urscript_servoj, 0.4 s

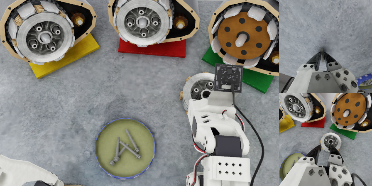R joints -1 -65 58 52 -88, 182 -131 119, 74 -3 -67, -6 -100 -1, 22. L joints -71 23 1 65 -109, 102 316 14, 4 -1 -100, 68 -74 3, 4. Camera -23 -2 567, 42 -1 -91, 2 -100 1
servoj([-0.0138, -1.1406, 1.0112, 0.9017, -1.5353]) # right
rq_move(206) # right
servoj([-1.2312, 0.4086, 0.0239, 1.1280, -1.9084]) # left
rq_move(245) # left

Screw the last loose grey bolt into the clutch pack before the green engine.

servoj([0.0427, -1.1383, 1.0116, 0.8971, -1.5350]) # right
servoj([-1.2245, 0.3819, -0.0167, 1.1912, -1.9046]) # left
rq_move(255) # left
